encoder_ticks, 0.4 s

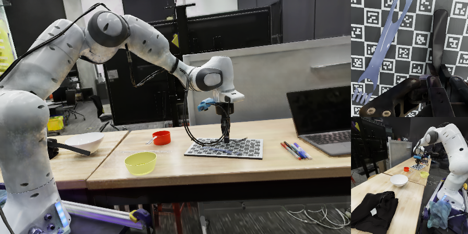R joints -18 45 -24 -86 21 127 37, 569 -430 28, -1 0 -100, 100 8 -1, 9. Camera -376 -596 375, 90 37 -23, 36 -93 -11
1843,2560,1777,1068,2291,3491,2472,9

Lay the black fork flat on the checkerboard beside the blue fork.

1830,2597,1785,1116,2296,3482,2471,0
